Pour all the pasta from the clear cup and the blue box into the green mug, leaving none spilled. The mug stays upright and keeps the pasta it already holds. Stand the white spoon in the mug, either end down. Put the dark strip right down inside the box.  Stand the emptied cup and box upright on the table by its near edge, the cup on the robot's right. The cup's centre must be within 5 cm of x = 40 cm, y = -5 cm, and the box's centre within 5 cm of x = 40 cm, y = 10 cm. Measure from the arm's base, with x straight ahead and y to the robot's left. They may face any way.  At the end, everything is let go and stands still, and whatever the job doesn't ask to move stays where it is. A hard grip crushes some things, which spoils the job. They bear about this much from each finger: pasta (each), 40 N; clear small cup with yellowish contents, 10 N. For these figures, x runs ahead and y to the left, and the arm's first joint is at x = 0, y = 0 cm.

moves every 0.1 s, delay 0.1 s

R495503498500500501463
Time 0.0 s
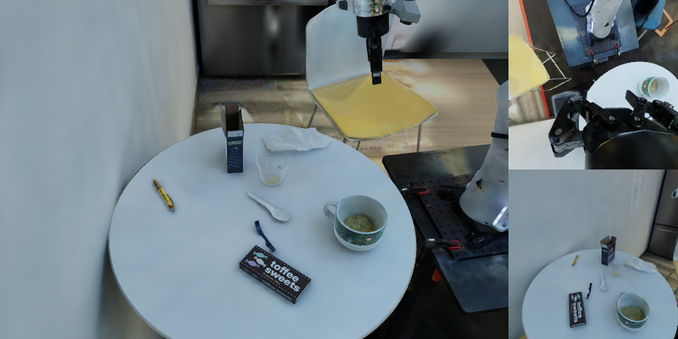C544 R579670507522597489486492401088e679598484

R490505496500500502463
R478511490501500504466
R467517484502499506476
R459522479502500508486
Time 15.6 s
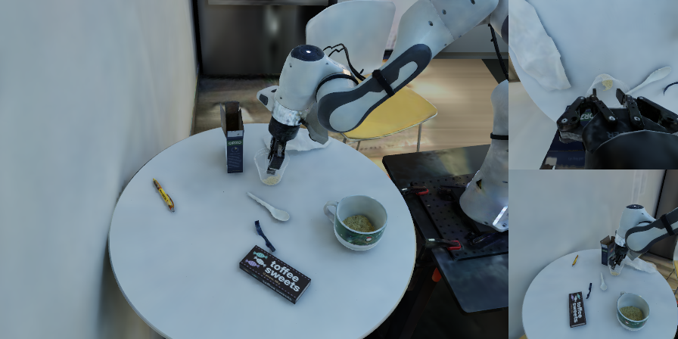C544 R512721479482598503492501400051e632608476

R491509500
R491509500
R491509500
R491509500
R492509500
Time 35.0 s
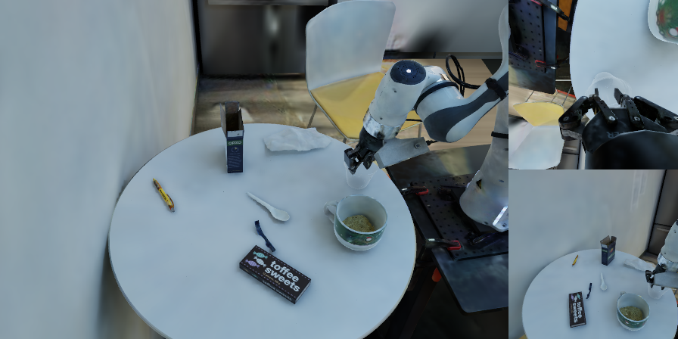C544 R571721476491598519410500457042e680598475

R499501499
R500500500500500500500
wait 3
R500495500
R500490500
R500479500
R501468500
R498459500501500500500
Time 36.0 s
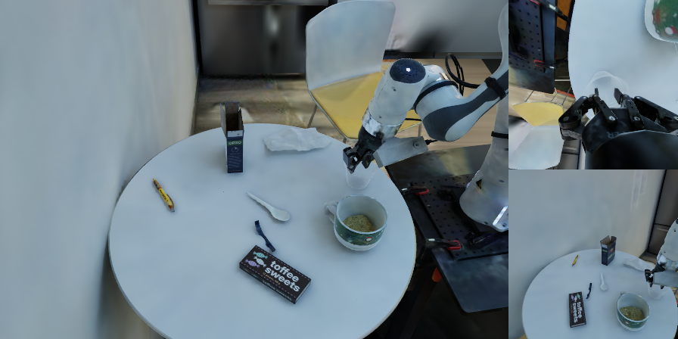C544 R569720476491598519409499458042e680599475

R494453499503501500500
R482459496506502500500
R472468494508503501500
R475481494508503500500
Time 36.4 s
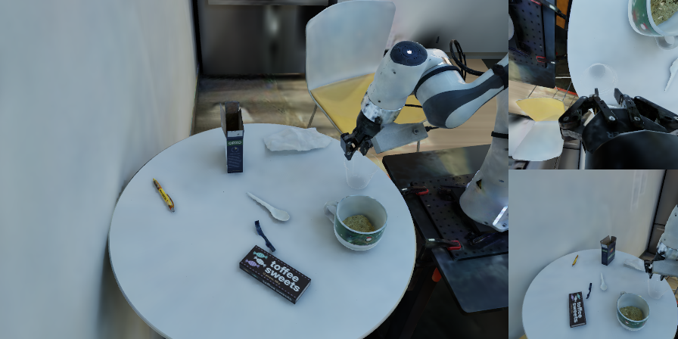C544 R565708476489597521409498459042e683599475

R468493496510505500500
R462500498512507500500
R454503498514508501500
R449504497514508502500
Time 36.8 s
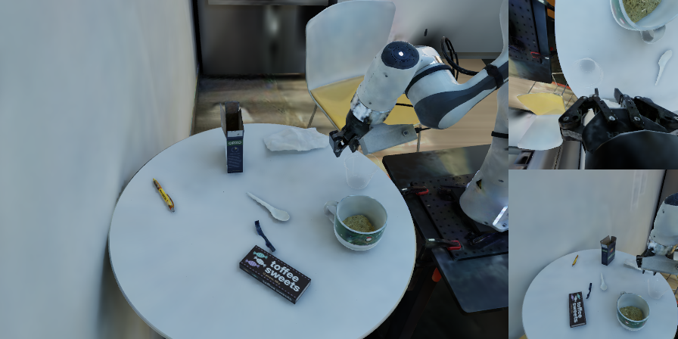C544 R557705474488595528408500461042e675598473

R446504496514509502500
R445503496514509502500
R458502497511507502500
R457501496511507502500
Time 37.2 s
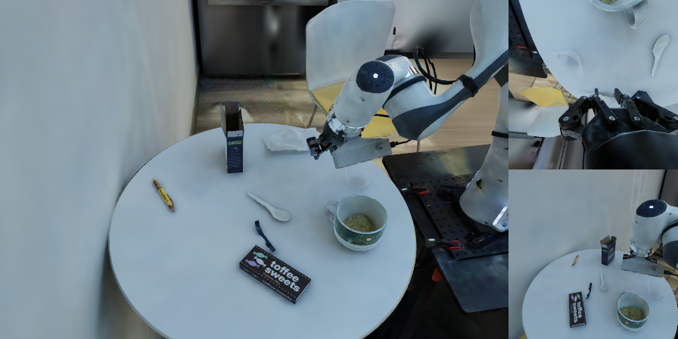C544 R543706473488591540406502467042e659599473

R455500497512507503500
R450499496513508504500
R460499495510506503500
R458501494511506503500
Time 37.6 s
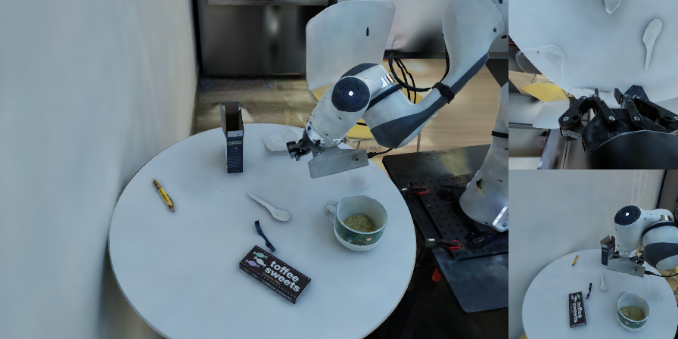C544 R532707473489587548404503472042e645602474

R456500493512507503500
R450499492514507504500
R460499491511506504500
R457500491511506504500
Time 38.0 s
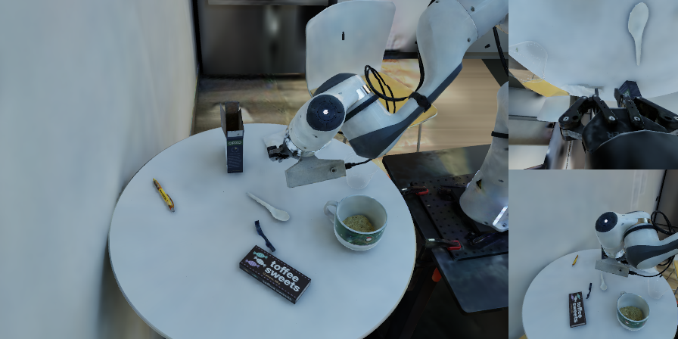C544 R521708473490582556403504477042e633608473

R455499493512507505500
R449497494514507505500
R458498494511506505500
R458500495511506505500
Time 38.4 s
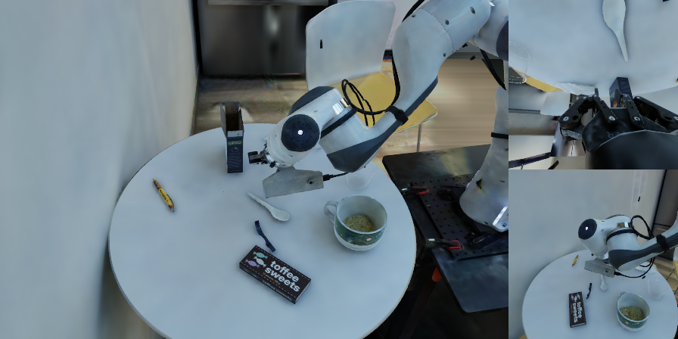C544 R510709472491577563402504482042e621615471

R460500498511506505500
R460498499511506505500
R465497498510505504500
R470498499509505504500
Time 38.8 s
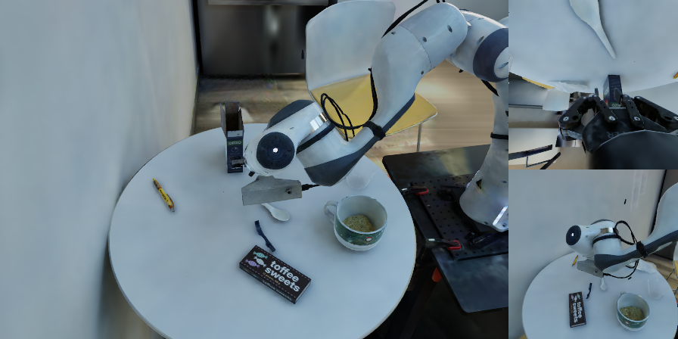C544 R500711472492572569401503486042e612624468

R475497500508504504500
R479496501507503504500
R482495501507503504500
R484494501507502503500
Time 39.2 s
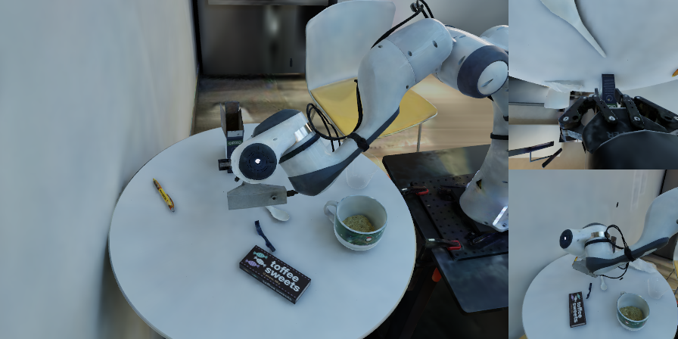C544 R494712473494569572401503489042e606632465

R488493500506502503500
R491493501505501503500
R493494503505501502500
R494493504505500502500
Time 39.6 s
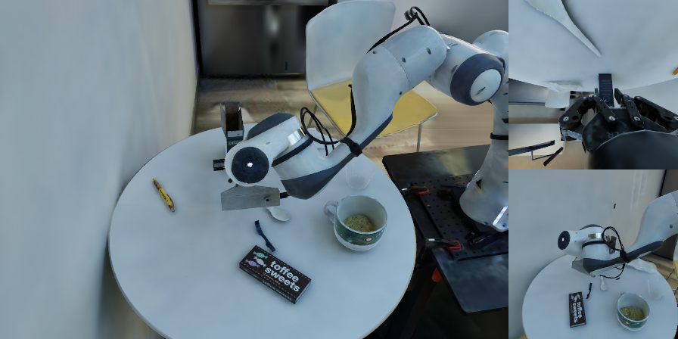C544 R491713474494568573400502491042e604635464

R495493503505500502500
R496492501505500502500
R496492499504500502500
R496491498504500502500
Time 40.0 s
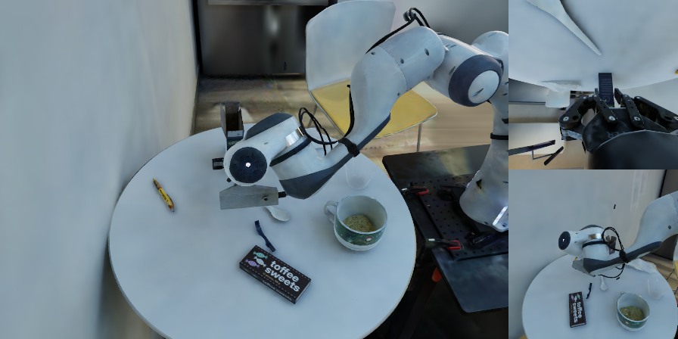C544 R491714476495567574400502491042e603636464

R496491498504500502500
R497492498504500502500
R498493498504500502500
R499496498503500501500
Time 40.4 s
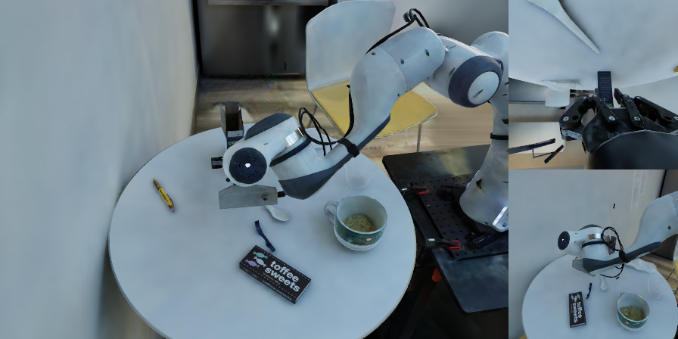C544 R490712476494566575400501491042e603636464

R500498499
hold
hold
hold
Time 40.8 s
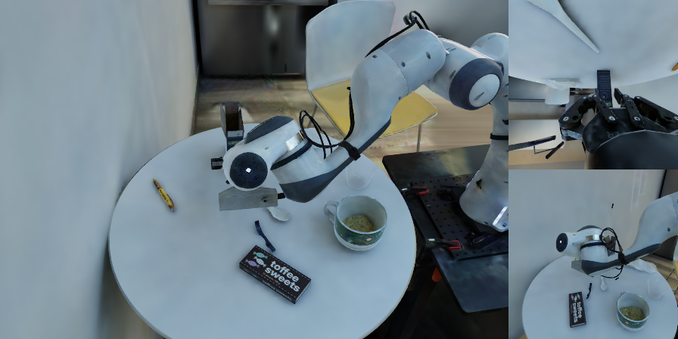C544 R490712475493564576400501491042e603636463

hold
hold
hold
hold
R499502502499500500540
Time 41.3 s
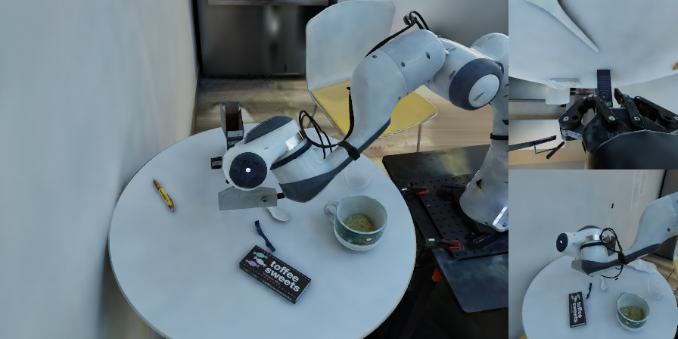C544 R490712475493564577400501491042e603637463

R499503504499500500540
R497506511499499500540
R496509517499499500534
R494513524499499500524
